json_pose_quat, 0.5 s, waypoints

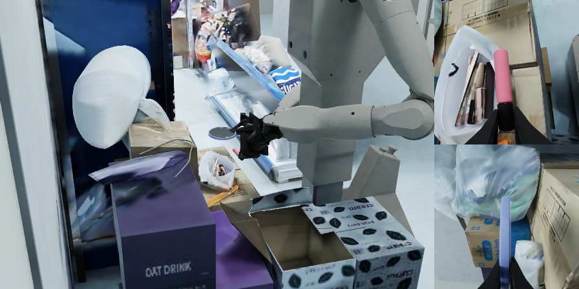R 303 -174 78, 99 16 1, 1 0 -100, 9. L 345 62 95, 26 -60 -76, -94 2 -34, 15. Camera 910 1718 998, -25 -86 -44, -96 28 0
{"right": {"position": [0.303, -0.174, 0.078], "rotation": [0.539, -0.539, 0.455, -0.460], "gripper": 0.009}, "left": {"position": [0.345, 0.062, 0.095], "rotation": [0.105, 0.615, -0.707, 0.333], "gripper": 0.015}}

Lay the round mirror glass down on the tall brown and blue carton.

{"right": {"position": [0.313, -0.168, 0.107], "rotation": [0.490, -0.580, 0.402, -0.512], "gripper": 0.000}, "left": {"position": [0.385, 0.065, 0.088], "rotation": [0.147, 0.623, -0.711, 0.290], "gripper": 0.006}}
